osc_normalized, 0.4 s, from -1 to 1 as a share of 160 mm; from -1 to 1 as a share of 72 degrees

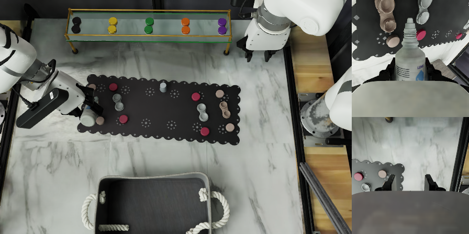R 136 -306 173, 0 0 -100, 2 -100 0, 44. L -11 175 74, -37 -64 -67, 29 -77 57, 44. Camera -340 -81 978, 34 1 -94, 1 -100 -1

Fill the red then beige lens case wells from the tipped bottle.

[0.000, 0.000, 0.000, 0.000, 0.000, 0.000, -0.01, 0.005, 0.038, -0.010, 0.027, 0.050, 0.055, 0.25]
